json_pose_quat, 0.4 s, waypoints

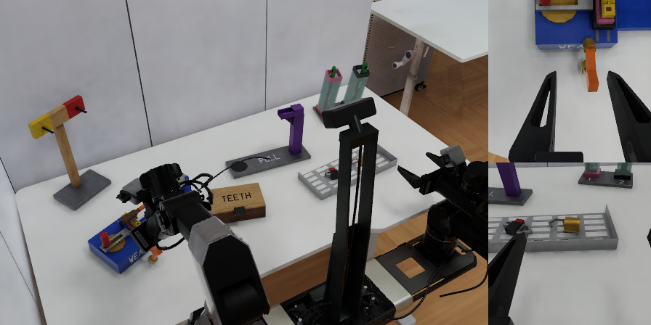R 126 -322 113, 100 3 -3, 3 -100 0, 97. L 213 363 141, 63 22 -74, 35 -94 1, 42. Camera -504 504 922, 68 -36 -65, -48 -88 -1
{"right": {"position": [0.126, -0.322, 0.113], "rotation": [0.010, -0.719, -0.013, -0.695], "gripper": 0.097}, "left": {"position": [0.213, 0.363, 0.141], "rotation": [0.057, -0.918, -0.168, -0.353], "gripper": 0.042}}

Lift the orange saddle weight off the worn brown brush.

{"left": {"position": [0.194, 0.334, 0.103], "rotation": [0.061, -0.918, -0.169, -0.355], "gripper": 0.044}}
